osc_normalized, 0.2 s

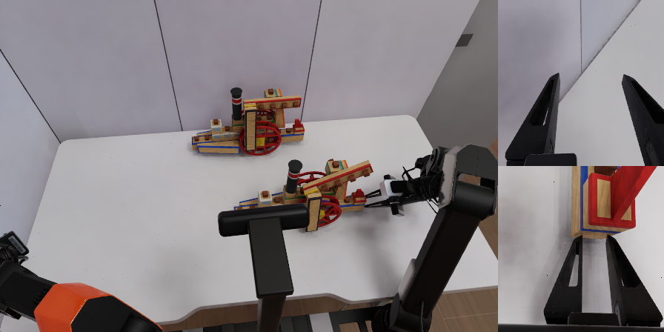R 295 -332 33, 23 74 -64, 95 -2 32, 19. L 180 517 201, 68 51 -53, 60 -80 -1, 51. Camera -175 45 830, 62 -7 -78, -11 -99 0

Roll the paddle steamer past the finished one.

[0.001, 0.124, 0.004, 0.000, 0.000, 0.000, 0.62, 0.000, 0.000, 0.000, 0.000, 0.000, 0.000, -0.05]
